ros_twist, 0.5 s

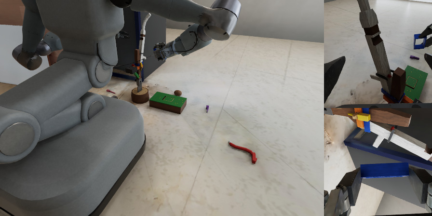R 411 -129 374, 52 77 -37, 1 43 90, 58. L 423 68 454, 54 -79 -28, -82 -57 2, 101. Camera -670 -640 755, 76 33 -56, 40 -92 0

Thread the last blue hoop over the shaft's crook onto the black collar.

right_twist: {linear: {x: 0.044, y: 0.030, z: 0.100}, angular: {x: -0.02, y: -0.44, z: 0.26}}
right_gripper: {position: 0.017}
left_twist: {linear: {x: 0.000, y: 0.000, z: 0.001}, angular: {x: 0.00, y: 0.00, z: 0.00}}
left_gripper: {position: 0.101}
